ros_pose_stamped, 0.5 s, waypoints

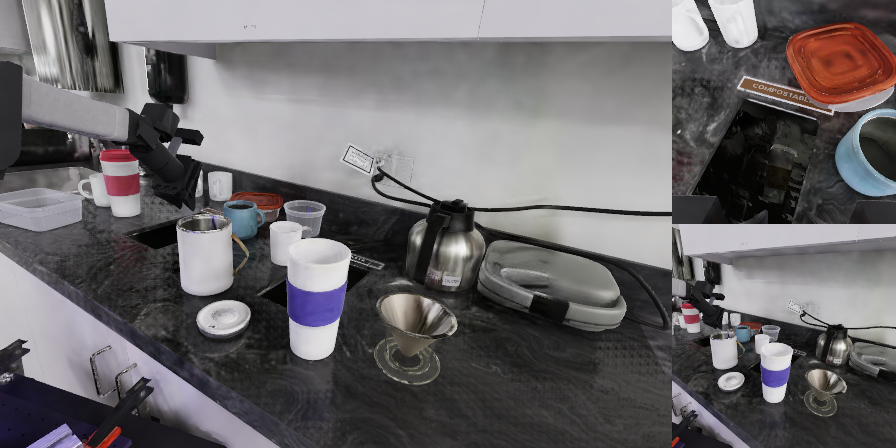R 513 200 84, 72 24 -65, 31 -95 -2, 33. Camera 20 -492 348, 83 45 -34, 50 -86 8
pose: {position: {x: 0.5127, y: 0.2003, z: 0.0842}, orientation: {x: -0.899, y: -0.139, z: -0.409, w: 0.073}}
gripper: {position: 0.0327}

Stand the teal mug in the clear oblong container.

pose: {position: {x: 0.5535, y: 0.1489, z: 0.1224}, orientation: {x: -0.834, y: -0.272, z: -0.460, w: 0.139}}
gripper: {position: 0.0304}
